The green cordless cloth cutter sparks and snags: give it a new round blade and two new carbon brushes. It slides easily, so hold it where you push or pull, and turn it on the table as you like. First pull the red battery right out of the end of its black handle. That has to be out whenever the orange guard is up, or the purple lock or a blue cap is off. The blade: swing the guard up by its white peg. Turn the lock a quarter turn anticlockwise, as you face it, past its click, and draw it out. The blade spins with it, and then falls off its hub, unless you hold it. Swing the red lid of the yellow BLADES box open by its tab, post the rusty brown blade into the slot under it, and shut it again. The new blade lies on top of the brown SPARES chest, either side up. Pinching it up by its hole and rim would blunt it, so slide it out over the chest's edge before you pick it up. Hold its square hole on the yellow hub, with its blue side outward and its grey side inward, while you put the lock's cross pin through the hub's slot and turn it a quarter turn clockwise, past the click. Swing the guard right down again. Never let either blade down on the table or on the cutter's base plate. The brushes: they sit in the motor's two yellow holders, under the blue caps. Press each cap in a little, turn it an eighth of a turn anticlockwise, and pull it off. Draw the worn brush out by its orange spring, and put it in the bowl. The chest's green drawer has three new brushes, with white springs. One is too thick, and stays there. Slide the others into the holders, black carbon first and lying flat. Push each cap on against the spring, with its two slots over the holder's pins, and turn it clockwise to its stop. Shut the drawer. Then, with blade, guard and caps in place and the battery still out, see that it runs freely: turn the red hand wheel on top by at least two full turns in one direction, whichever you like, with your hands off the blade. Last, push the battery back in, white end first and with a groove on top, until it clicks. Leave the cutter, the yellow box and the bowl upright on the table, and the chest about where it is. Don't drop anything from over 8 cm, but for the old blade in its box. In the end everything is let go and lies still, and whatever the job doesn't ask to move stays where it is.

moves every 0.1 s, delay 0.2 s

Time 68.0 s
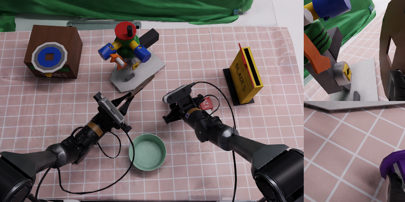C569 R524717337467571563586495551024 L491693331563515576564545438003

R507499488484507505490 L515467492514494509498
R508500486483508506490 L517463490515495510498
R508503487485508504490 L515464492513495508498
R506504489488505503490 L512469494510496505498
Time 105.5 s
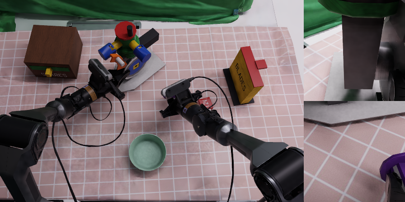C569 R521715341465568564586496551024 L486706359573522565566500425003

R485503511521490493490 L502499498
R485502510521490493490 L501499498
R485501509521491493490 L501499498
R485499509521491493490
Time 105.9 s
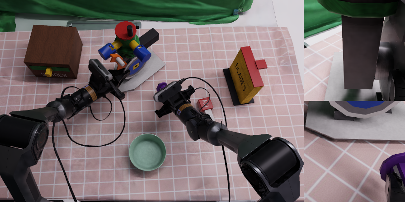C569 R516715346461555574579478557024 L486706359573522565567500425003

R486496508521491492490
R486493508521491492490
R485488508522491493490
R484485509523491494490
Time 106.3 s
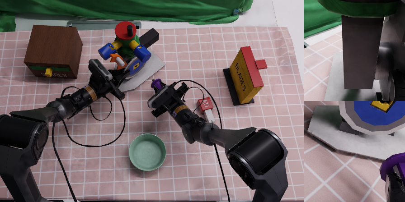C569 R511715350457541580571460558024 L486706359573522565567500425003

R482484510520492496490
R482485510517494497490
R484488509513496497490
R489492506509497498490
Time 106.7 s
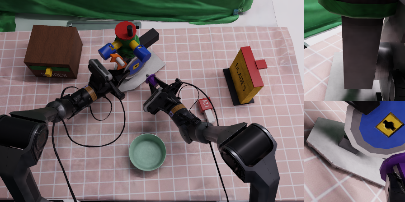C569 R506711353451527583561443554024 L486706359573522565567500425003

R491496505505498499490
R492499506503499500490
R492500506
R492501506
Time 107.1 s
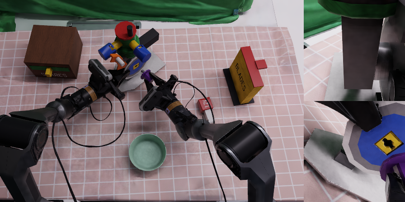C569 R503708355449521583558437551024 L486706359573522565567500425003

R492502505
R493503506
R495503504
R497504502
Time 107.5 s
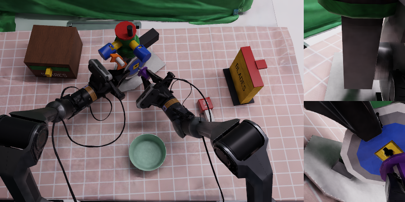C569 R500707358448519583558436551024 L486706359573522565567500425003

R499504501
R499504500
R500503500
R500503500
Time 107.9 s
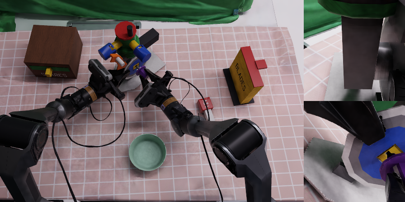C569 R499708358448519583558436551024 L486706359573522565567500425003

R500503501
hold
hold
hold
hold
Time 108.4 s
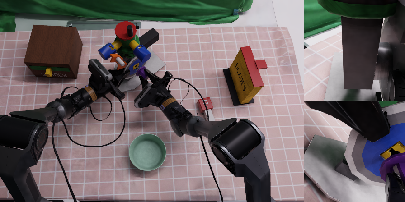C569 R499709358448520583557436551024 L486706359573522565567500425003

hold
R499499501
R499499502
R498499502
R498499502
R497500503
R497501503
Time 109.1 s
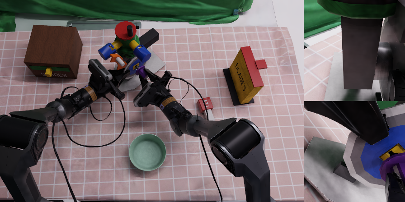C569 R498708359448519583558436551024 L486706359573522565567500425003

R498502502
R498502501
hold
hold
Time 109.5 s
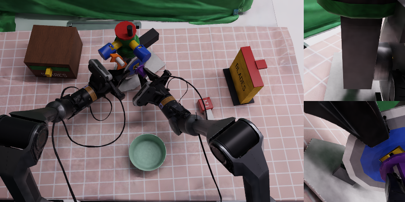C569 R498708360449519584558436550024 L486706359573522565567500425003

hold
R498500502
R497500504
R496500505
R495500505
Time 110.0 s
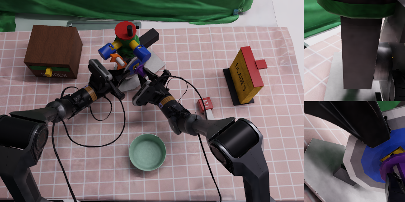C569 R497708360449520583558436551024 L486706359573522565567500425003

R496500505
R496499504
R496500504
R496499504
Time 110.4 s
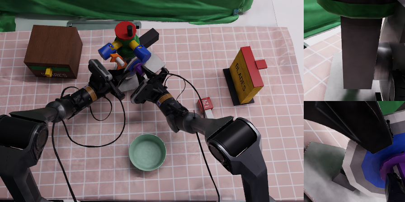C569 R496708362448520583558436551024 L486706359573522565567500425003

R498499503
hold
R499499501495500506490
R500498502490500512490
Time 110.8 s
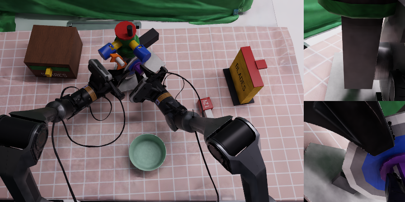C569 R495709363449520583558436551024 L486706359573522565567500425003

R500498502486500516490
R499498501484498518490
R499498501483498518490
R498498501483498519490
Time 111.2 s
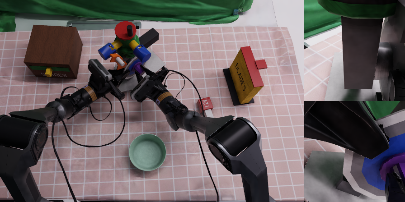C569 R495709362447522582565449556024 L486706359573522565567500425003

R498498501483498518490
R499498501484498518490
R499499500484498518490
R499499500483499518490
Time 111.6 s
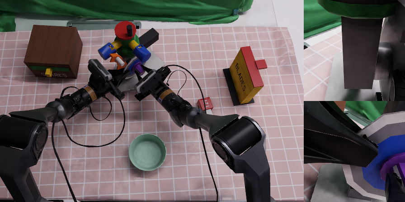C569 R495709362442525577573475563024 L486706359573522565567500426003

R499499501483499519490
R499498500483498519490
R499498500484498519490
R498499500484498519490
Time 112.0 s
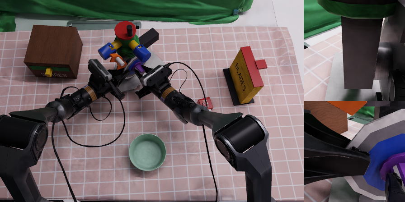C569 R495709362436526573576502565024 L486706359573522565567500425003

R499498500484498519490
R499498501484498519490
R499498501483499519490
R499498501483499520490
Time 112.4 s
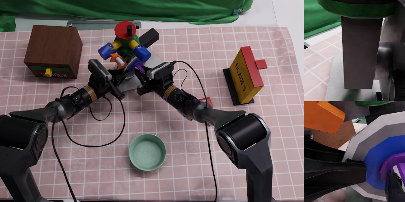C569 R495709362431525568572529563024 L486706359573522565567500426003

R499498501483499520490
R499498500483499520490
R499498500483498520490
R499498500483499520490
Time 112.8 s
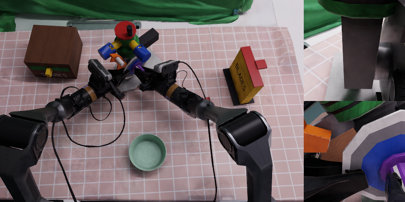C569 R494709362426522563564553556024 L486706359573522565567500426003

R499498500483499520490
R499498501483499520490
R499498501488499514490
R499498501492499509490
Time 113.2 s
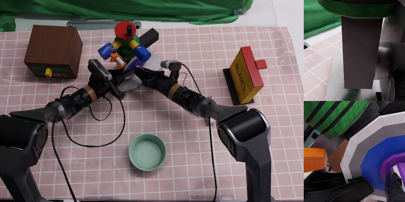C569 R494709362422518560551573545024 L486706359573522565567500426003

R500498501498500502490
R501498500501500499490
hold
hold
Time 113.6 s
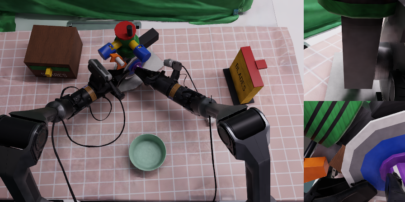C569 R494709362420515558545580539024 L486706359573522565567500426003

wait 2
L500500500500500500524
L500500500500501500524
L500500501500500500516
L497502502
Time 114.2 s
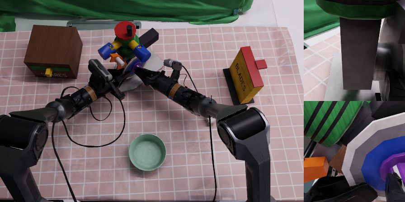C569 R494709362420516559545580540024 L486705359573521565566500425017

L496502503
L497502503
L497502503
L497502502
L497502502
R499500499500500500519 L487500492
R499500499500500500519 L476497482
R500500500500500500516 L473495477
